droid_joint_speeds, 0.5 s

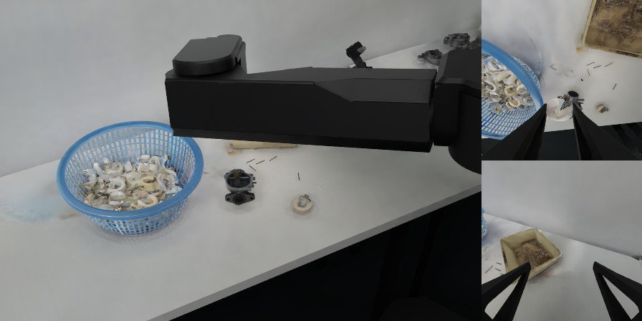R joints 4 5 0 -106 -5 -1 32, 445 -225 113, 94 1 -35, 1 -100 1, 99. L joints 79 -17 -102 73 85 18 -72, 526 70 136, 6 4 -100, -65 -76 -7, 39. Camera -98 795 839, 48 -61 -64, -79 -62 0

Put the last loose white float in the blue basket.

[0.00, 0.00, 0.00, 0.00, 0.00, 0.00, 0.00, 0.01, 0.02, -0.19, 0.00, -0.22, -0.07, -0.49, 0.14, 0.86]
